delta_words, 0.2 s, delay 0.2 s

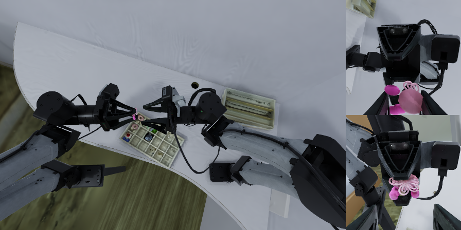R -46 458 138, -100 4 -1, 0 28 96, 54. L -89 452 138, 100 0 4, -1 -96 26, 30. Camera 668, 7 95 29, 100 -7 0

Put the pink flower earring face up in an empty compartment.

R left 2 up 5 tipaway 1 ccw 1 tipleft 1 open 1 L down 2 away 1 tipaway 0 close 4
